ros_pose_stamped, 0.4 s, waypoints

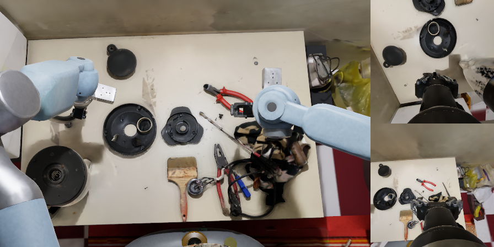R 460 -182 171, 26 -2 -96, -6 -100 0, 103. L 509 302 59, 3 17 -98, -98 22 0, 13. Camera 107 19 1343, 27 -1 -96, -4 -100 0
right_pose: {position: {x: 0.4598, y: -0.1818, z: 0.1708}, orientation: {x: 0.991, y: -0.029, z: 0.134, w: 0.004}}
right_gripper: {position: 0.1025}
left_pose: {position: {x: 0.5088, y: 0.3017, z: 0.0585}, orientation: {x: -0.622, y: 0.778, z: 0.056, w: 0.067}}
left_gripper: {position: 0.0125}

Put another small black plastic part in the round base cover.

right_pose: {position: {x: 0.4598, y: -0.1819, z: 0.1708}, orientation: {x: 0.991, y: -0.029, z: 0.134, w: 0.004}}
right_gripper: {position: 0.1036}
left_pose: {position: {x: 0.4858, y: 0.2444, z: 0.0624}, orientation: {x: -0.683, y: 0.727, z: 0.052, w: 0.051}}
left_gripper: {position: 0.0000}
